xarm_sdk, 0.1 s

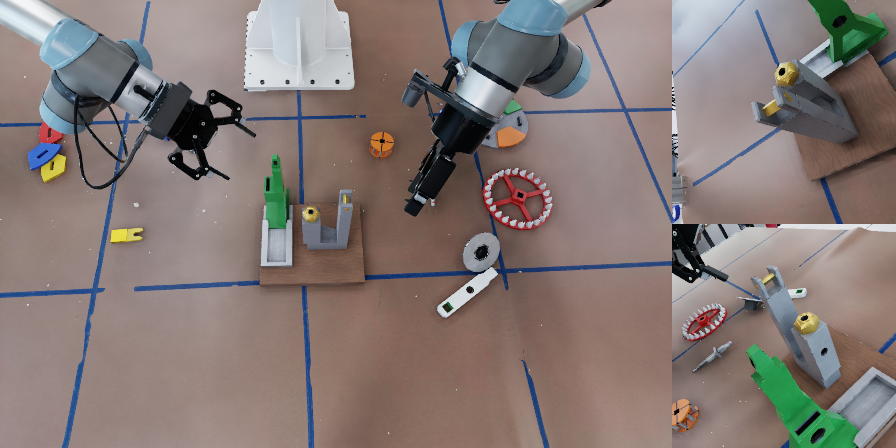R 413 -114 153, 24 74 -62, 74 -56 -38, 87. L 546 165 200, 47 -45 -76, -72 30 -62, 88. Camera 863 -5 804, -43 7 -90, 7 100 4
right.set_servo_cartesian([413.2, -113.6, 152.6, -148.7, -43.1, 30.1])
right.set_gripper_position(840)
left.set_servo_cartesian([546.2, 165.2, 200.0, -140.8, -10.6, -121.3])
left.set_gripper_position(850)

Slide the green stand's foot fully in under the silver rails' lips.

right.set_servo_cartesian([378.2, -56.9, 58.5, -147.6, -34.2, 11.7])
right.set_gripper_position(849)
left.set_servo_cartesian([546.2, 165.2, 200.0, -140.9, -10.6, -121.3])
left.set_gripper_position(843)
